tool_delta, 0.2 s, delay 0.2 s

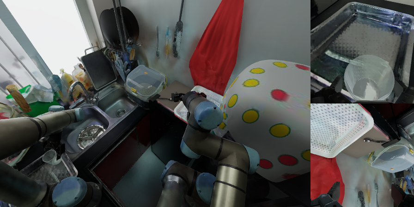R 147 486 495, -3 52 85, -100 -1 -3, 88. L -644 856 313, -20 74 -64, -95 0 30, 88. Camera 1104, 0 75 66, 100 0 0

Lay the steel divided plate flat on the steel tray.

L491492419499489502466
